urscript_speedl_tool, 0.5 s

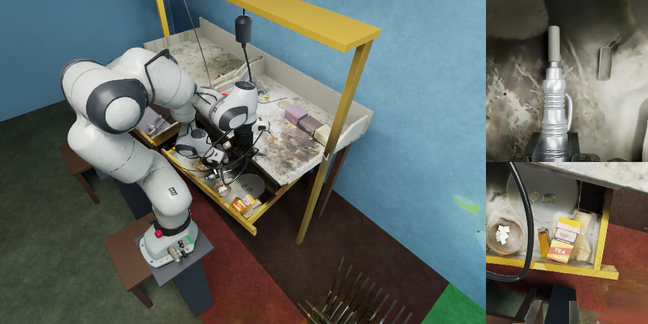R 4 820 762, 0 100 0, 80 0 -60, 23. L -151 1191 981, 18 98 8, 41 0 -91, 25. Camera 1001, 0 74 67, 100 0 0

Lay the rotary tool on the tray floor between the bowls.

speedl(in_tool([0.001, -0.001, 0.000, 0.00, 0.00, 0.00]), a=5) # right
rq_move(189) # right
speedl(in_tool([-0.001, -0.001, 0.000, 0.00, 0.00, 0.00]), a=5) # left
rq_move(123) # left
